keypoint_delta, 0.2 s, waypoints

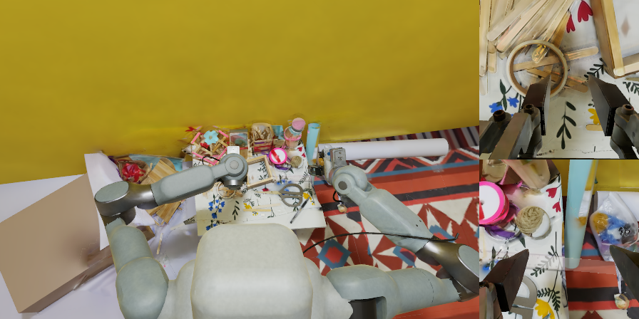R 288 1152 475, -7 85 52, 99 0 14, 76. L -36 1212 422, -1 98 18, 100 0 2, 34. Camera 1287, -1 92 40, 100 2 0

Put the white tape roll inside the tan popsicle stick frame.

R501501499504499502495499502 L497521500490500501512500501
